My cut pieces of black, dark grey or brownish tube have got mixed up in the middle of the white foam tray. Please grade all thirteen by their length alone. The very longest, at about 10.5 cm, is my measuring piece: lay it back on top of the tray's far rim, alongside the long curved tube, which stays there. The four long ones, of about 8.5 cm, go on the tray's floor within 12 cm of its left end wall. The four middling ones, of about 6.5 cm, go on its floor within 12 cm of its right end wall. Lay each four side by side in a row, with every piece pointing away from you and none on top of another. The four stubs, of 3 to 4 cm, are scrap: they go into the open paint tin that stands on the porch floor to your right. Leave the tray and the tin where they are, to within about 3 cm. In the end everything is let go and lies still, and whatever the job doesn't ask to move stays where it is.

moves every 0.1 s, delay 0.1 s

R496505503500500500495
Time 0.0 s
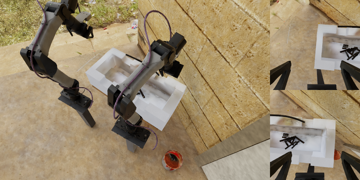C559 R544665380522590538587500451090 L431661443524587543587500451090

R492509506500500500495
R485518512501500500495
R480521516502502499495
R478522519504503497495
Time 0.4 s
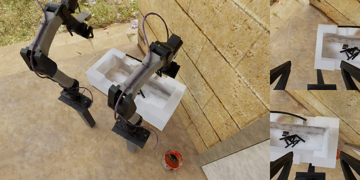C559 R540671382519591536588500453084 L431661443524587543587500451090

R480521521505505496495
R483521522506506496495
R484521523507507496495
R485521524507507497495
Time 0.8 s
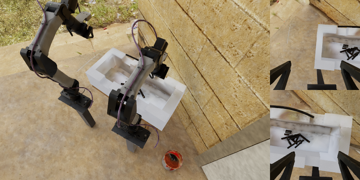C559 R530681388519591536589499455077 L431661443524587543587500451090

R484520524508507497495
R484520525508507497495
R483521525508507497495
R483521526507507497495
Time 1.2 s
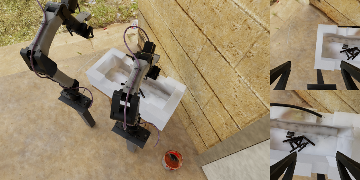C559 R523691394521590537588498453070 L431661443524587543587500451090

R484522526507508497495
R484525526506508497495
R483526526506508497495
R483525526506507498495
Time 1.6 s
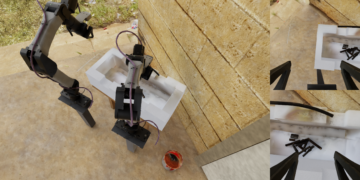C559 R515700400524589539588498452064 L431661443524587543587500451090

R483525527507507498495
R483525526507507498500
R481526526507506498500
R481526525506506498500
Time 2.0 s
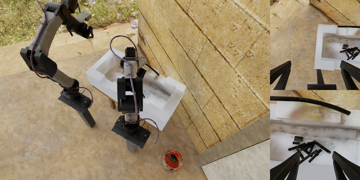C559 R508710406526588540587497450059 L431661443524587543587500451090

R482526525506506498500
R482527524506506498500
R483529523506506498500
R484529521506506498500
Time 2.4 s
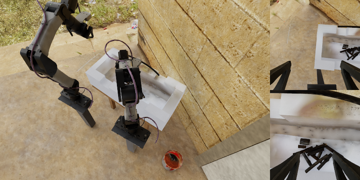C559 R500721413528587541586497449059 L431661443524587543587500451090

R487527519506506498500
R491520516506505498500
R494517512506505498500
R497514509505504498500
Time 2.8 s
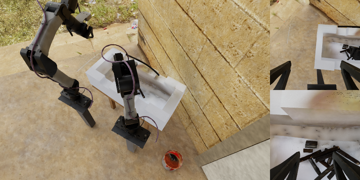C559 R495730417529586542584497447059 L431661443524587543587500451090

R498514507503503498500
R499513505502503499500
R499511504502503499500
R499509503502502498500
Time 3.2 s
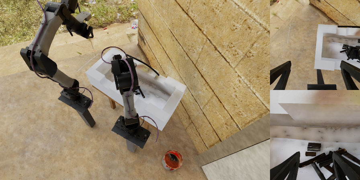C559 R494734419530585543584498445059 L431661443524587543587500451090

R499509502502502498500
R500511500
R502512499
R502509499
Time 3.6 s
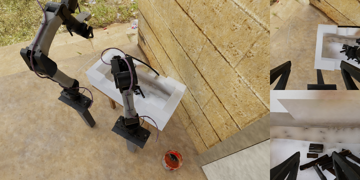C559 R493737420530585544583499445059 L431661443524587543587500451090

R502505499
R502503500
R502503499
R502503498
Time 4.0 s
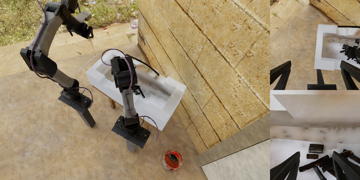C559 R493738420530584545583499445059 L431661443524587543587500451090

R502503498
R502503498
R501502499
hold
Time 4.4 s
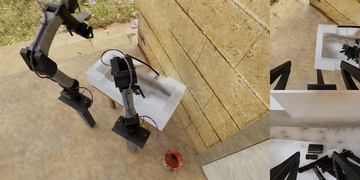C559 R494738420532584544583498444059 L431661443524587543587500451090

hold
hold
hold
R500507501
R500514502
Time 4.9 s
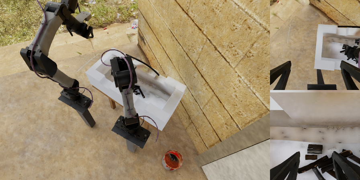C559 R494738420532584544582498443059 L431661443524587543587500451090

R500521502
R500522502
R500518504
R499512506
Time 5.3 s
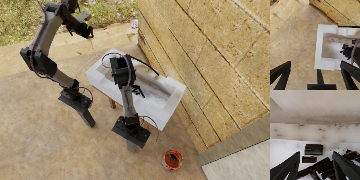C559 R494746419533584542582496443059 L431661443524587543587500451090

R500508508
R501506508
R502506507
R503507506
